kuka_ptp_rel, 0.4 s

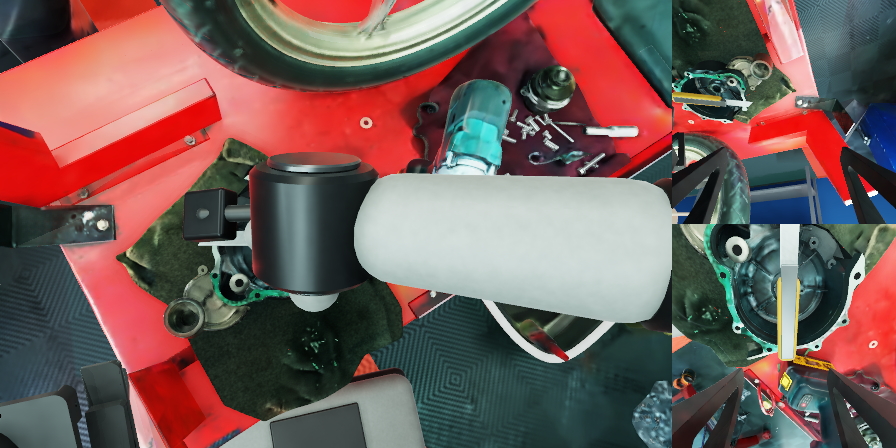R joints -77 16 -84 -92 44 70 -25, 417 -14 174, 8 -7 -99, 98 -18 9, 66. L joints 51 100 100 -141 17 -49 -88, 305 192 304, 32 1 -95, -1 100 1, 89. Camera 309 32 651, 22 -14 -96, -20 -98 10

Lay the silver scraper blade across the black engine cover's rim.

R: PTP_REL {A1 -2.25, A2 1.17, A3 0.83, A4 -2.03, A5 1.30, A6 1.08, A7 -0.77}
R: GRIP(79.8)
L: GRIP(89.1)
